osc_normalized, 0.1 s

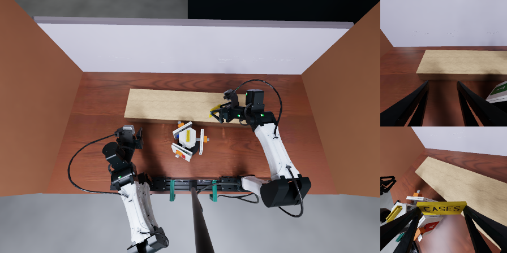R 347 -106 246, 40 72 -57, 62 -67 -41, 79. L 249 291 209, 93 -3 -37, -3 -100 0, 49. Camera 23 32 896, 34 -1 -94, 1 -100 1

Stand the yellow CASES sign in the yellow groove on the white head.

[-0.028, 0.039, 0.017, 0.008, -0.032, 0.041, -0.30, 0.000, 0.000, 0.000, 0.000, 0.000, 0.000, -0.01]
